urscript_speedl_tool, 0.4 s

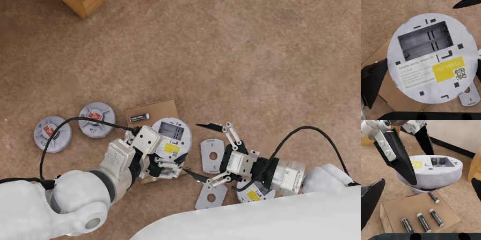R 19 967 243, -92 17 36, 31 -25 92, 97. L -23 976 259, 49 71 51, 76 -7 -64, 96. Camera 1192, 0 95 30, 100 0 0

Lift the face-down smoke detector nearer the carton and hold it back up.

speedl(in_tool([-0.002, 0.000, 0.062, 0.04, 0.03, -0.05]), a=5) # right
rq_move(0) # right
speedl(in_tool([-0.002, -0.002, 0.000, 0.00, 0.00, 0.00]), a=5) # left
rq_move(111) # left
